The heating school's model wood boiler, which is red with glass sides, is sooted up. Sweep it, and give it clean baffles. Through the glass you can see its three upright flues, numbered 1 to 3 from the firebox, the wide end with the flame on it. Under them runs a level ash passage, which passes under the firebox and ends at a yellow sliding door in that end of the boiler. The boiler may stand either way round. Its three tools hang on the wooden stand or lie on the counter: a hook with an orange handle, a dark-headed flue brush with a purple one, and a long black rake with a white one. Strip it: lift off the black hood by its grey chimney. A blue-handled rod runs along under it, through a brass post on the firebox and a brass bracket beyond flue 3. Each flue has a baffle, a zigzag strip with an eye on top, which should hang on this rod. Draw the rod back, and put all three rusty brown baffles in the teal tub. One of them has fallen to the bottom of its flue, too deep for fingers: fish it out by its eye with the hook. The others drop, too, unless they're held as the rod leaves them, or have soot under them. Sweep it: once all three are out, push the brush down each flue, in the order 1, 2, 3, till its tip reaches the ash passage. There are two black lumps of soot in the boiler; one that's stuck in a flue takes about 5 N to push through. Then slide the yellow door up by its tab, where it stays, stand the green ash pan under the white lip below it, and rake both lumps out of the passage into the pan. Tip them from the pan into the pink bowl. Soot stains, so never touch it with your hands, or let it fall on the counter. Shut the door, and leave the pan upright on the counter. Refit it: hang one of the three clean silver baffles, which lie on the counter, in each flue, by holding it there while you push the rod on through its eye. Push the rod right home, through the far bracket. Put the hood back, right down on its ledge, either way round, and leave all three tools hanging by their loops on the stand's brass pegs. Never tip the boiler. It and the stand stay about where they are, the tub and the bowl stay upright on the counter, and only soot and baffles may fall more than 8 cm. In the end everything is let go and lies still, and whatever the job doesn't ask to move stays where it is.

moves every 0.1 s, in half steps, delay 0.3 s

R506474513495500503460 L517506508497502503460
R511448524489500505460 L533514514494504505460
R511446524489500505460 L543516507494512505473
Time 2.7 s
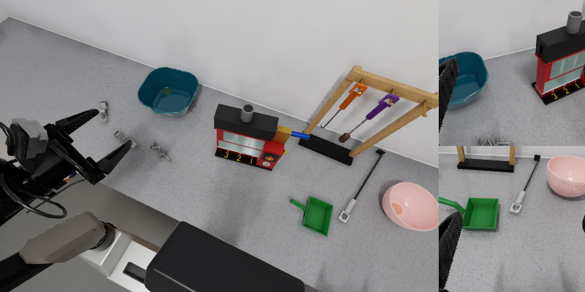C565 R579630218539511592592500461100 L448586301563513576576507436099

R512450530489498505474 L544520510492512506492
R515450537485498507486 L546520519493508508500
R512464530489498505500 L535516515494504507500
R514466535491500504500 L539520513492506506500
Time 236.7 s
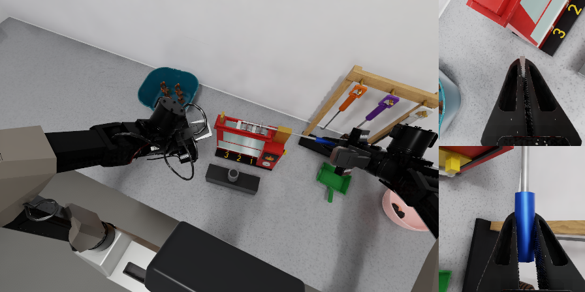C565 R572630317449553568520431569015 L488632321556566549531538413004

L547450492506480471498
L549450493506480471498
L550452495509478472498
L550454495509478472498
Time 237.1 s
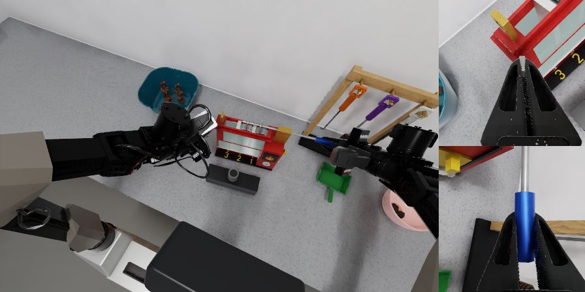C565 R572630317449553568520431569015 L495623322557552563555533423004

L550460495507478472498
L547466498508478474498
L541474508508476474498
L535480515509476476498
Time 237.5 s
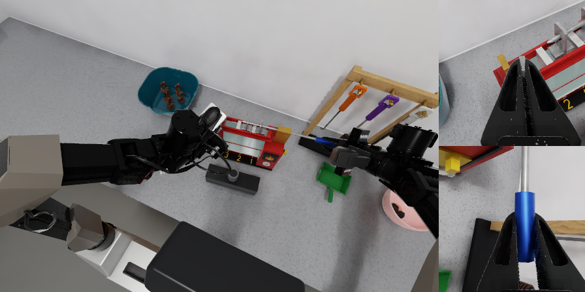C565 R572630317449553568520431569015 L502613324553536577574524438004

L523488522510476478498
L515494524509478481498
L511498519507484486498
L508498516506488489498
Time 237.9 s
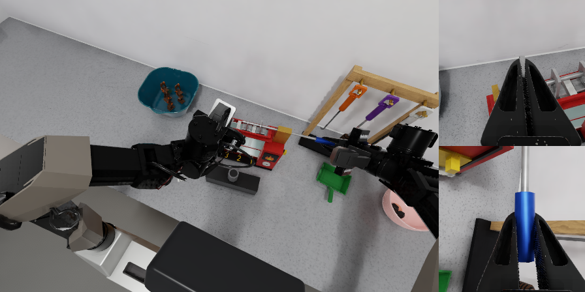C565 R572630317449553568520431569015 L508608327542522588588513455004

L503498516504490489498
L500498515505492491498
L499496516505490491498
L497496517503490492498
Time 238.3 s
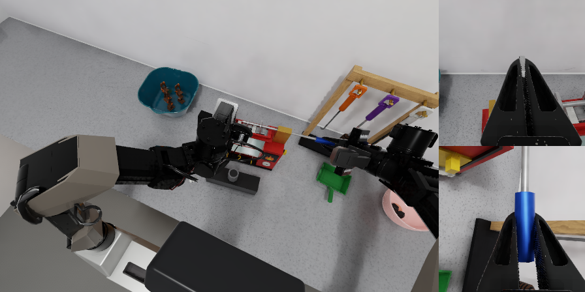C565 R572630317449553568520431569015 L509607331534514593594506465004

L499498516504492494498
L498496514504492494498
L499496507
L499496503
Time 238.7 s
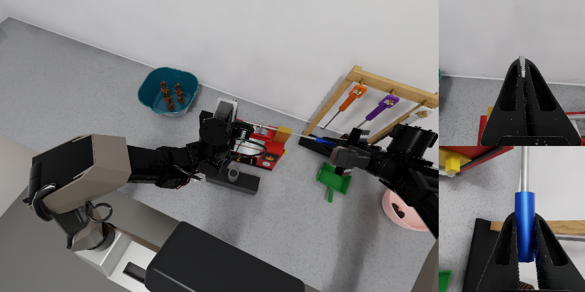C565 R572630317449553568520431569015 L509608333529510595596502471004

L499492503
L499490503
L498490501
L498494501
